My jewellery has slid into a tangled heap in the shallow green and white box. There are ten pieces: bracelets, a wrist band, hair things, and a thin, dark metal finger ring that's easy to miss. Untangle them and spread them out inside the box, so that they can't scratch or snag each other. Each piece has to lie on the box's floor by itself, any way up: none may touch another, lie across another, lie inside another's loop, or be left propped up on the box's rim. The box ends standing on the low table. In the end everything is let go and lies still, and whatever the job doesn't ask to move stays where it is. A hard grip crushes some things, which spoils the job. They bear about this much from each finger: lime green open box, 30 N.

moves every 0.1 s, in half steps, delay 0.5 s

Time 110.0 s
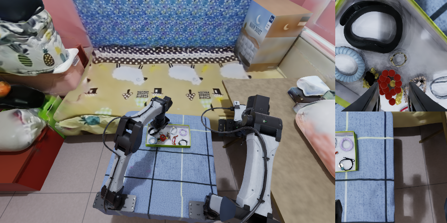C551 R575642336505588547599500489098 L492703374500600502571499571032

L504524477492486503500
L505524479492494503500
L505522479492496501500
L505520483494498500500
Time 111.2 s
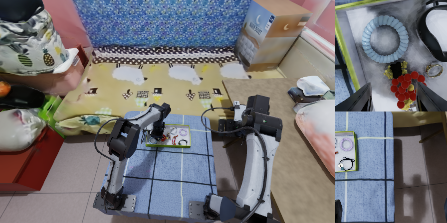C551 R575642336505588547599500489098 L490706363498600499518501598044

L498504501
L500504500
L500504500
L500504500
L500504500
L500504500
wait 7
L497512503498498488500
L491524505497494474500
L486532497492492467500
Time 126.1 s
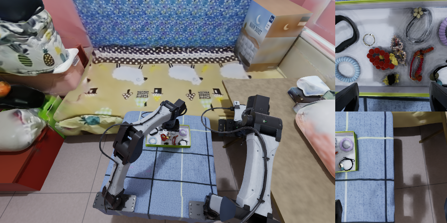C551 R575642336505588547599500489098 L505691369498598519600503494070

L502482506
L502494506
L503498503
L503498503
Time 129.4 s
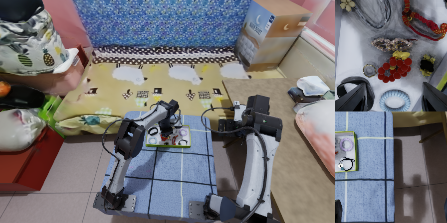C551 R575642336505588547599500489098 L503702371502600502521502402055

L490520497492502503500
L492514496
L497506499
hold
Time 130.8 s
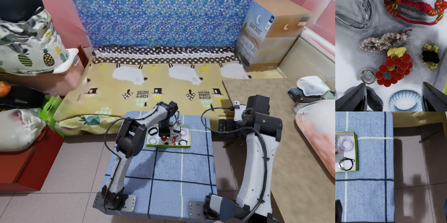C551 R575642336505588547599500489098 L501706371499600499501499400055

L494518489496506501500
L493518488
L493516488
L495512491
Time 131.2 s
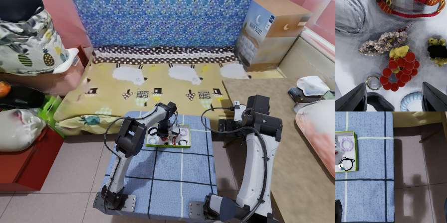C551 R575642336505588547599500489098 L501708372500600499484499401055

L499506496
hold
hold
hold
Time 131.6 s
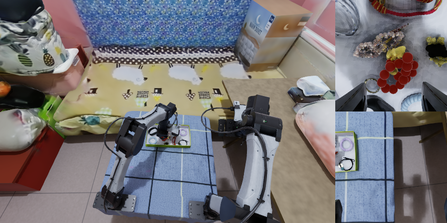C551 R575642336505588547599500489098 L500710371499600499481498402055

L499508498
L500514500
L499518498
L499520498
L499524498
L499524498
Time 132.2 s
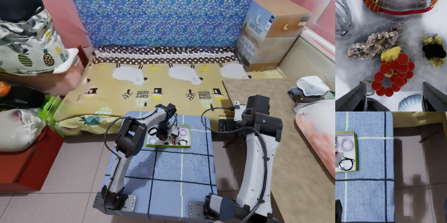C551 R575642336505588547599500489098 L500711371499600498481498402055

L499516498
L499508496
hold
hold
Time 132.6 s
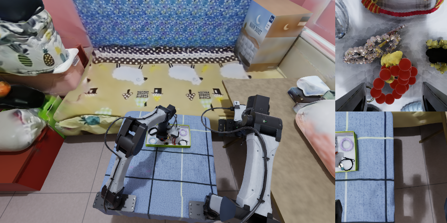C551 R575642336505588547599500489098 L500713371500600498481498402055

hold
hold
L502500499500498500495
L502500499500498500495
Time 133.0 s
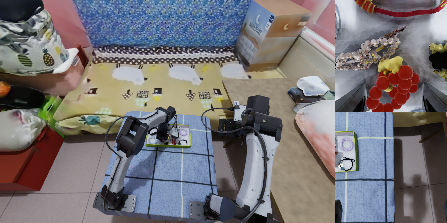C551 R575642336505588547599500489098 L500716370499600498481497402055

L502500499500498500494
L502500499500500500494
L503500501500500500494
L502500499500500500494
L503500501500500500494
L500500500500500500494
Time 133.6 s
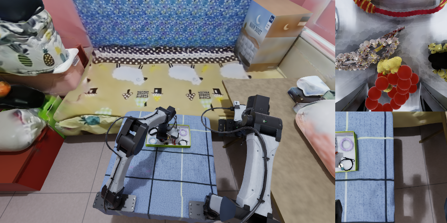C551 R575642336505588547599500489098 L500716370499600497481497402049

L503500501500500500495
L500500500500500500495
L500494500500500500507
L498488501
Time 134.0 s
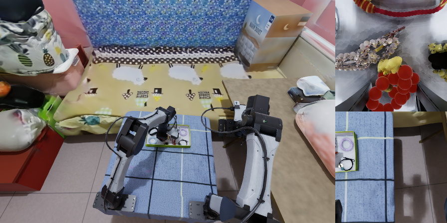C551 R575642336505588547599500489098 L500716370499600497481497402043

L494486500
L492482501
L492482501
L492482501
L492484501
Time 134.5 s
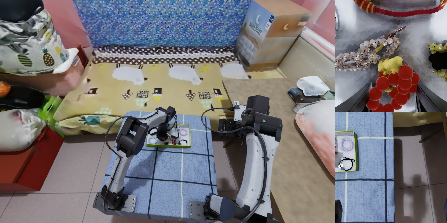C551 R575642336505588547599500489098 L500716370499600497481497402042

L492482501
L492484501
L497484503
L499484503
L501484502
L501486502
L501492502
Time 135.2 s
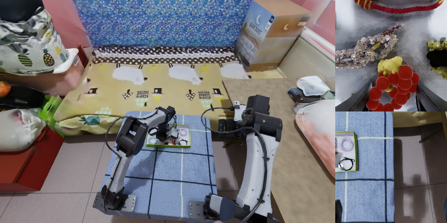C551 R575642336505588547599500489098 L499716370499600496481496402042

hold
hold
hold
L494502500
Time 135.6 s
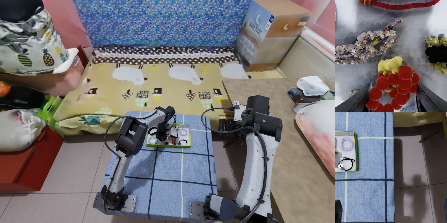C551 R575642336505588547599500489098 L499715370499600497481497402042

L486504497
L487502498
L494498502
L500500506
L502504506
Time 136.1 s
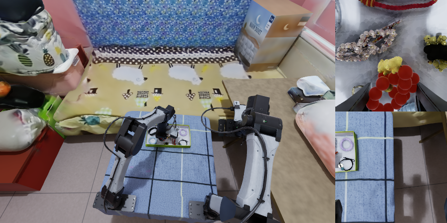C551 R575642336505588547599500489098 L499714370500600497481497402042

L502508506
L501508504
L501508504
L501506502
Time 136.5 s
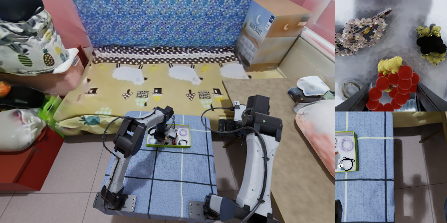C551 R575642336505588547599500489098 L496715369499600496481496402042

L501504504
L501504504
L501502504
L501502504
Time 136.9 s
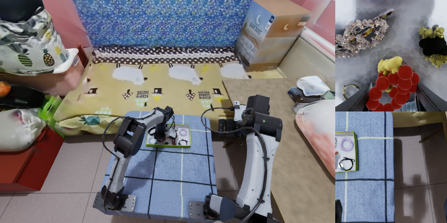C551 R575642336505588547599500489098 L497716369499600497481496402042

L501504504
L501504502
hold
L500502500501500502514
L500502500501500502510
hold
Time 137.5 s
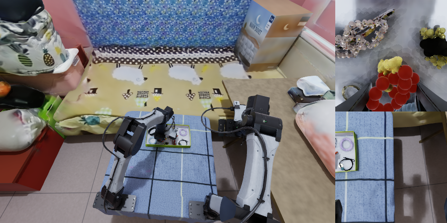C551 R575642336505588547599500489098 L497716369499600497481497402042

hold
hold
hold
hold
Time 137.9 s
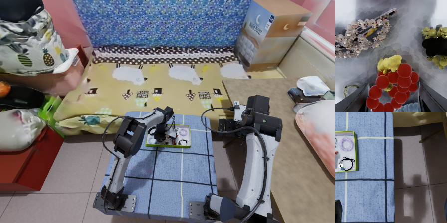C551 R575642336505588547599500489098 L497716369499600498481497402051

L502488499
L502472499
L503456501
L507440508
L512420517507500495500
L515406518508500493500
L522408520510466488504
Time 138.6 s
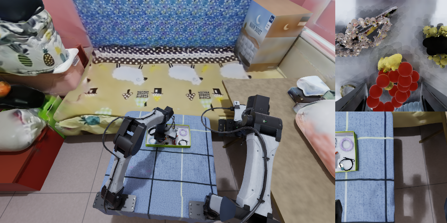C551 R575642336505588547599500489098 L496716369498600497481497402053

L528414518510432481500
L534422511511402477507
L539424507510388475505
L543422506510380475507
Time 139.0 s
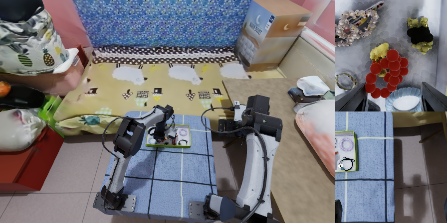C551 R575642336505588547599500489098 L495710368496600494481493402053

L543422506512376474505
L546424505515378476507
L546424505517380477505
L532440506513412483500
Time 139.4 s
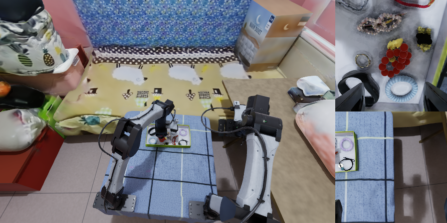C551 R575642336505588547599500489098 L497701370501600498510498401059

L519456510510444488500
L509466512510470492500
L509470512511484494500
L509470512509492495500
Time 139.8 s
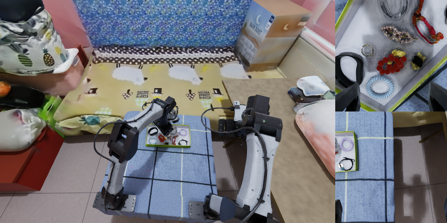C551 R575642336505588547599500489098 L501692369508599507563500423068

L507472508509496495500
L509474507508500497500
L506482504
L505490502
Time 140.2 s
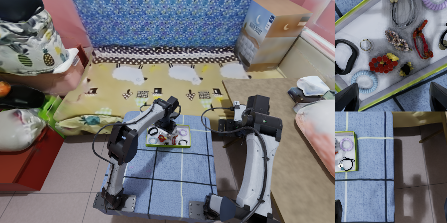C551 R575642336505588547599500489098 L502690369509599512583499444070

hold
hold
hold
hold
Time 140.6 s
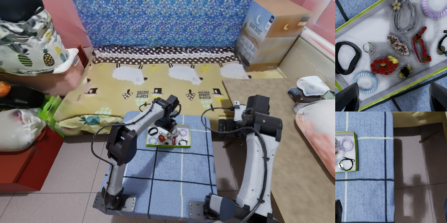C551 R575642336505588547599500489098 L503687370510598515584500446070

hold
hold
hold
hold
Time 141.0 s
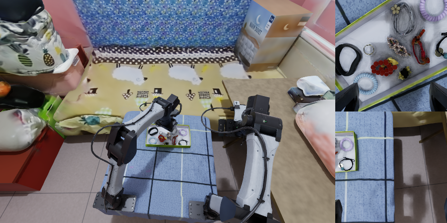C551 R575642336505588547599500489098 L503686370510598516584500446070

hold
hold
hold
hold
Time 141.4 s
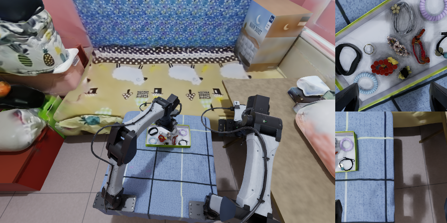C551 R575642336505588547599500489098 L503685370510598516584500446070

hold
hold
hold
hold
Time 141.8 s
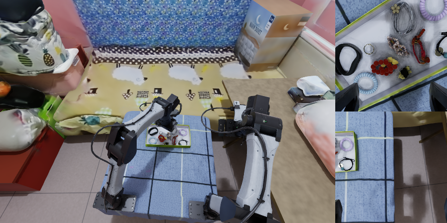C551 R575642336505588547599500489098 L503685370510598516584500446070

done
